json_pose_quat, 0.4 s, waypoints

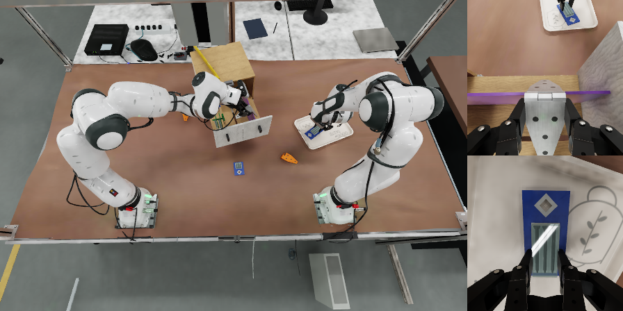R 431 -508 24, 0 0 -100, 79 62 0, 34. L 409 -67 249, 14 -58 -80, -97 -26 1, 46. Camera -274 -8 1192, 41 1 -91, -1 -100 -2
{"right": {"position": [0.431, -0.508, 0.024], "rotation": [0.002, -0.438, -0.899, -0.001], "gripper": 0.034}, "left": {"position": [0.409, -0.067, 0.249], "rotation": [0.198, 0.753, -0.577, 0.246], "gripper": 0.046}}

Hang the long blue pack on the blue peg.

{"right": {"position": [0.433, -0.510, 0.020], "rotation": [0.001, -0.438, -0.899, 0.003], "gripper": 0.000}, "left": {"position": [0.412, -0.075, 0.243], "rotation": [0.209, 0.748, -0.577, 0.253], "gripper": 0.006}}
